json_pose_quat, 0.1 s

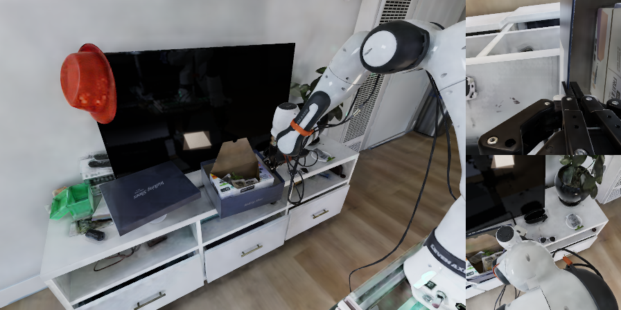R 636 31 598, 15 -4 -99, 11 99 -2, 3. Camera -40 615 1229, 74 -40 -53, -47 -88 1
{"arm": {"position": [0.636, 0.031, 0.598], "rotation": [0.075, 0.054, 0.996, -0.014], "gripper": 0.003}}

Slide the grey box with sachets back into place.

{"arm": {"position": [0.634, 0.022, 0.599], "rotation": [0.085, 0.072, 0.994, -0.007], "gripper": 0.000}}
